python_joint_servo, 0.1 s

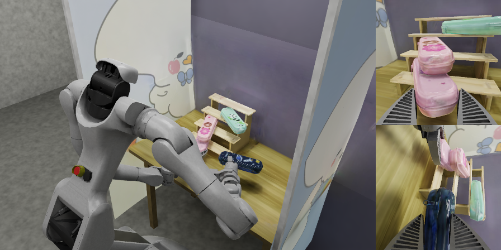R joints -53 -58 -45 -107 -46 -9 -7, 542 -112 124, 79 49 -35, 30 19 94, 47. L joints 59 -2 29 -71 -2 -14 39, 579 104 79, 95 19 -24, 19 -98 -2, 76. Base. Camera -564 -754 1215, 64 52 -56, 63 -77 0
right.servo_j([-0.924, -1.018, -0.778, -1.867, -0.797, -0.163, -0.117])
right.gripper.move(0.047)
left.servo_j([1.035, -0.033, 0.498, -1.247, -0.030, -0.251, 0.680])
left.gripper.move(0.076)
base.move(0.000, 0.000, 0.000)

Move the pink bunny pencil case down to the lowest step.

right.gripper.move(0.036)
left.servo_j([0.988, -0.048, 0.492, -1.195, -0.038, -0.251, 0.673])
left.gripper.move(0.066)
